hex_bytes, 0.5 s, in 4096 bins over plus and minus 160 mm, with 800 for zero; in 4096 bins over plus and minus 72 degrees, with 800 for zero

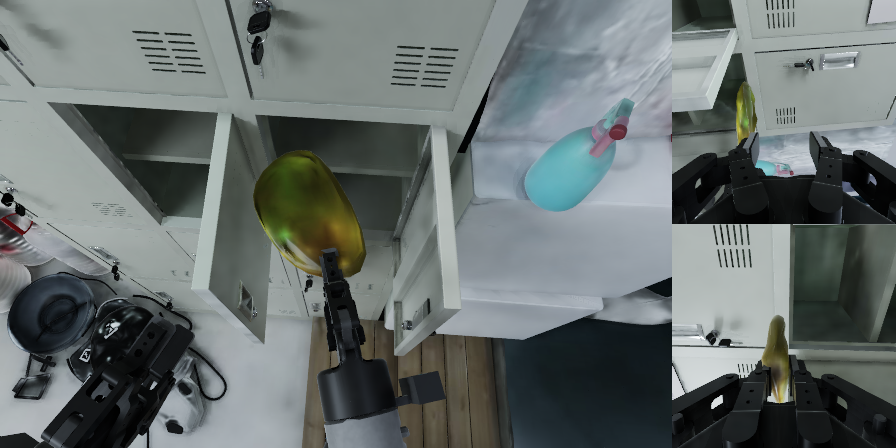R -6 454 150, -20 -4 98, -1 100 4, 14. L -151 379 57, 48 -3 87, 4 -100 -6, 47. Camera 1120, 0 91 41, 100 0 0

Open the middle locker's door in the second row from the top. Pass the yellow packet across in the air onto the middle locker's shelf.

5A869075A80A62B820FFF8008017FB800800800738
